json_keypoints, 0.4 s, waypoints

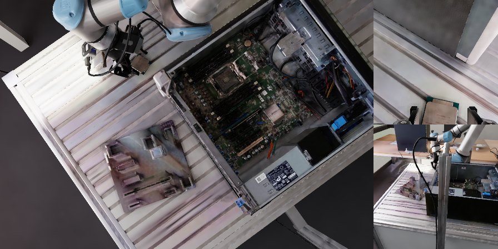R 129 -212 36, 33 20 -92, 56 -83 2, 58. Camera 417 -251 1092, -6 4 -100, 58 82 0
{"arm": {"points": [89.5, -236.8, 146.8, 107.7, -179.8, 35.6, 151.1, -244.9, 37.0]}}

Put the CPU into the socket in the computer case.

{"arm": {"points": [116.0, -255.7, 166.7, 94.4, -207.5, 51.9, 169.0, -233.1, 54.3]}}
